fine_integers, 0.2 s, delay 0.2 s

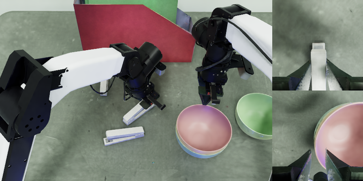R 312 -184 121, -12 2 -99, -99 10 12, 19. L 357 -25 40, 19 -21 -96, -73 -68 1, 20. Camera -111 -6 691, 62 1 -78, 2 -100 0
31235,-18412,12095,20515,-22677,-1445,1903,35749,-2525,4026,27472,-11918,3891,2006

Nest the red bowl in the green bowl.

31244,-18394,12093,20514,-22668,-1431,1794,36702,-3383,5263,27183,-11808,4736,0
